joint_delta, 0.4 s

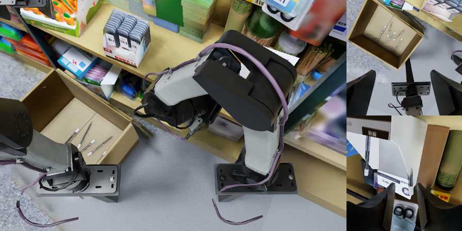R joints 57 109 51 -69 56 -55, 233 -162 541, 51 -74 -44, 78 61 -12, 34. L joints 11 86 109 -86 6 10, 278 271 755, 46 -2 -89, -1 -100 2, 87. Camera -116 -5 1154, 39 -2 -92, -1 -100 1

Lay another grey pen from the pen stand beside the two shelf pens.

R448499484577522380501
